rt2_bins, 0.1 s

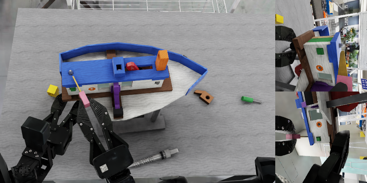R 394 52 260, 88 39 26, -41 91 1, 12. L 467 91 133, 90 -35 -28, -36 -93 -1, 22. Camera 153 3 867, 40 -10 -91, -6 -99 8

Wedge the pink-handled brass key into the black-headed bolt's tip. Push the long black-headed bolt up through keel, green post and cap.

0 128 128 128 128 128 128 255 128 128 130 128 128 128 217
